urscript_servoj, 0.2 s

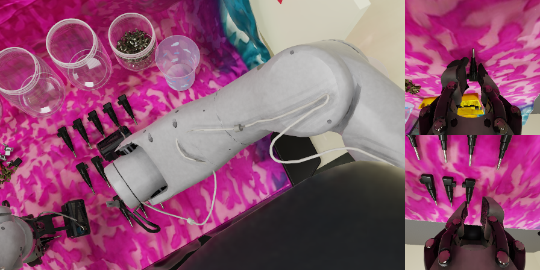R joints 4 -100 -45 -74 79 46 15, 321 55 41, 0 1 -100, 13 -99 -1, 23. L joints 9 -39 30 -89 62 -36 -28, 345 310 15, 1 -1 -100, -97 23 -1, 14. Camera 195 22 1050, 17 -10 -98, -49 -87 0
servoj([0.0686, -1.7486, -0.7866, -1.2856, 1.3763, 0.7998, 0.2542]) # right
rq_move(206) # right
servoj([0.1581, -0.6872, 0.5204, -1.5504, 1.0752, -0.6356, -0.4862]) # left
rq_move(226) # left

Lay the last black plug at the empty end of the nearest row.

servoj([0.1629, -1.7089, -0.8676, -1.3917, 1.2402, 0.6813, 0.3537]) # right
servoj([0.1231, -0.6648, 0.5227, -1.5936, 1.0588, -0.6698, -0.5156]) # left
rq_move(244) # left
